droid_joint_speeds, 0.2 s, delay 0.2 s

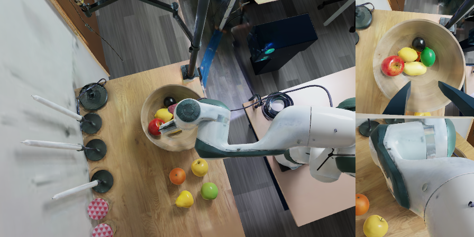R joints -32 5 3 -111 -3 117 104, 511 -288 153, 2 -2 -100, -100 -5 -2, 75. Camera 580 -165 1107, -6 -17 -98, -95 32 0

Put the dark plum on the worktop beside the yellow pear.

[-0.08, 0.20, -0.05, 0.30, 0.04, -0.10, -0.10, 0.11]
